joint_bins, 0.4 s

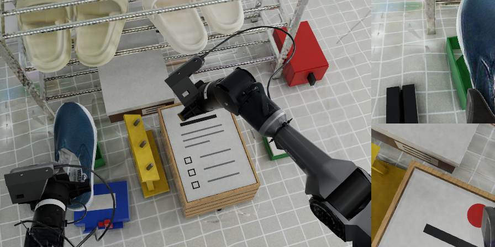R joints 28 118 -113 0 60 0, 464 -44 181, 44 21 -87, 47 -88 3, 0. L joints -4 75 -37 17 1 -16, 369 286 159, 82 0 -57, -2 -100 -3, 12. Camera 19 79 997, 43 -10 -90, -22 -98 0

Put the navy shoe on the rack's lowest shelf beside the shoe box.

129 131 125 128 129 128 0 128 128 128 128 128 128 0
